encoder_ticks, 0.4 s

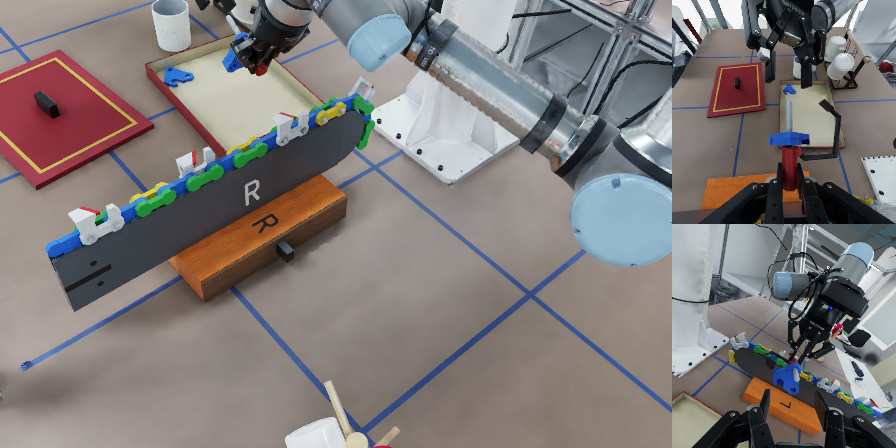R joints 51 -81 102 4 134 -10, 403 -232 321, 6 89 -46, 88 17 44, 62. L joints -34 -144 -95 -105 -123 13, 414 -106 280, -3 -50 -87, -100 6 0, 20. Camera 936 621 904, -47 -46 -75, -75 66 7
2630,1122,3209,2088,3576,1938,62,1661,413,971,852,644,2193,20

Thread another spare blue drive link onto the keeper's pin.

2639,1121,3217,2086,3583,1943,62,1661,413,971,852,644,2193,0
